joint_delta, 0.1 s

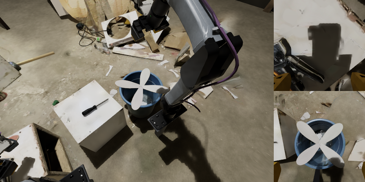R joints -13 78 98 -83 -6 -11, 280 -328 367, 46 0 -89, -2 -100 -1, 93. L joints 36 98 54 -48 0 86, 216 439 79, -2 -2 -100, -76 -65 3, 67. Camera -124 1 697, 45 -31 -84, -57 -82 -1

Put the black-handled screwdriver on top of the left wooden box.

L354440451497499409497
